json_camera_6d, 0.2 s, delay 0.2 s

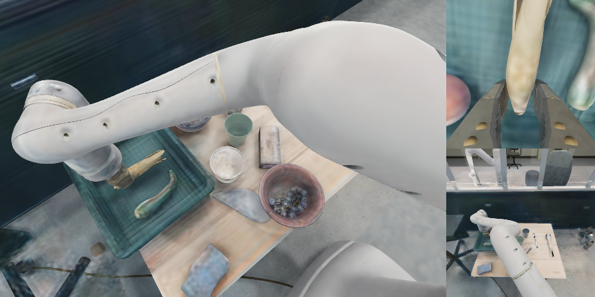R -265 83 594, 0 46 89, 75 59 -30, 30. Camera 617, 0 -45 -89
{"arm": {"position": [-0.265, 0.083, 0.594], "rotation": [0.661, -0.667, 0.344, 0.751, 0.587, -0.302], "gripper": 0.030}}

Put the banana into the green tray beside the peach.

{"arm": {"position": [-0.264, 0.095, 0.618], "rotation": [0.659, -0.671, 0.340, 0.752, 0.587, -0.298], "gripper": 0.054}}
